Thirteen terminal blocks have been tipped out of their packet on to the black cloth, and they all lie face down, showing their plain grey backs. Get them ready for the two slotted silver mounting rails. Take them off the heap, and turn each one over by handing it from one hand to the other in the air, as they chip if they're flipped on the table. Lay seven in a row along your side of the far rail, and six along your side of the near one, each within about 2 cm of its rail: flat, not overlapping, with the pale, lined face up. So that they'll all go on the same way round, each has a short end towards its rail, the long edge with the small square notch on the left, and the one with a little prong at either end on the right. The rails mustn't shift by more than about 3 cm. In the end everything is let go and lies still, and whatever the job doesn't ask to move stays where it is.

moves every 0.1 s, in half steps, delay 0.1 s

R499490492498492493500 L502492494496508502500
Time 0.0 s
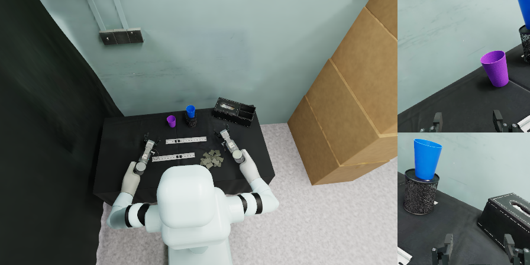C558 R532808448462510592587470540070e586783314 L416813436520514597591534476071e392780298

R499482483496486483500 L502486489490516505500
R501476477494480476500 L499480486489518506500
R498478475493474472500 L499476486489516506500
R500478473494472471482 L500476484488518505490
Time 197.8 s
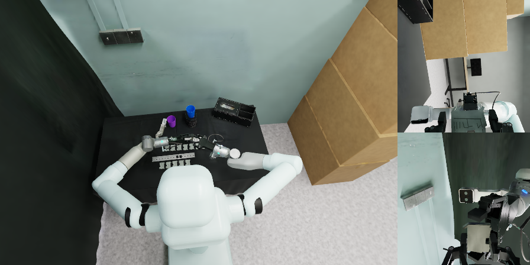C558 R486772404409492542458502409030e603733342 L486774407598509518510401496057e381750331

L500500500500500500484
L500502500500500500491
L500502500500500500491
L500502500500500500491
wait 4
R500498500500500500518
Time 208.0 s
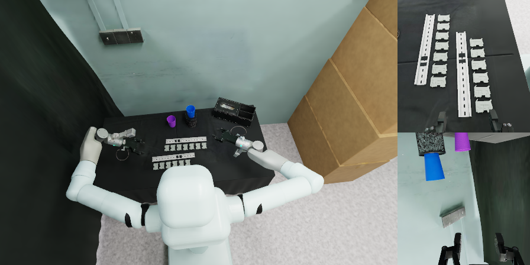C558 R521773414415515551447491415046e616726320 L409790400570571506509500400060e367726319

done
